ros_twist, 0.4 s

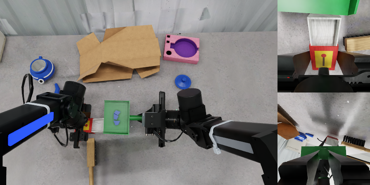R 308 -60 111, 29 80 -52, -94 13 -31, 17. L 322 138 34, 0 -9 -100, -99 14 -1, 52. Camera 139 -20 740, 38 -6 -92, -12 -99 1

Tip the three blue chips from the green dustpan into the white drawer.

right_twist: {linear: {x: -0.024, y: 0.008, z: -0.002}, angular: {x: -0.08, y: -0.60, z: -0.04}}
right_gripper: {position: 0.000}
left_twist: {linear: {x: 0.000, y: 0.000, z: 0.000}, angular: {x: 0.00, y: 0.00, z: 0.00}}
left_gripper: {position: 0.045}
